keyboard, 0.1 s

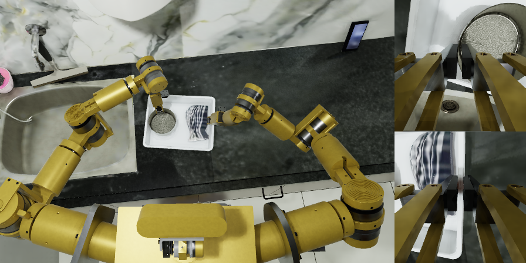R 61 1275 456, -19 95 26, 98 21 -5, 7. L -170 1271 514, -1 100 -2, 31 -1 -95, 5. Camera 1328, 0 95 31, 100 1 0

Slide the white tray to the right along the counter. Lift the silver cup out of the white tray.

R> x7 L> r16 x5
